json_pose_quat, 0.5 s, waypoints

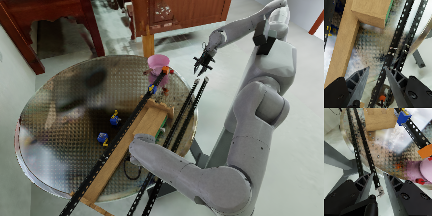R 309 -299 123, 27 47 -84, 94 -33 11, 24. L 338 387 106, 17 -11 -98, -94 -33 -13, 38. Camera 120 640 940, 26 -56 -78, -91 -42 0
{"right": {"position": [0.309, -0.299, 0.123], "rotation": [0.115, -0.775, -0.566, -0.257], "gripper": 0.024}, "left": {"position": [0.338, 0.387, 0.106], "rotation": [0.004, -0.809, 0.579, -0.102], "gripper": 0.038}}

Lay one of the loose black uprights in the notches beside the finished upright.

{"right": {"position": [0.299, -0.271, 0.083], "rotation": [0.142, -0.716, -0.649, -0.214], "gripper": 0.023}, "left": {"position": [0.307, 0.409, 0.079], "rotation": [0.013, -0.747, 0.663, -0.048], "gripper": 0.027}}
